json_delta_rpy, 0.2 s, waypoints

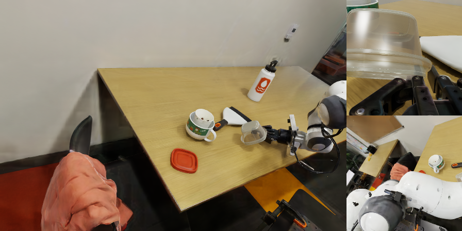R 488 -445 45, 85 45 -26, 47 -89 -1, 14. Camera 278 624 683, 45 -68 -58, -67 -68 28

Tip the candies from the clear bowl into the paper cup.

{"arm": {"position": {"x": 0.7, "y": -1.8, "z": -3.8}, "rotation": {"roll": -0.1, "pitch": 0.1, "yaw": -0.1}, "grip": 0.00}}
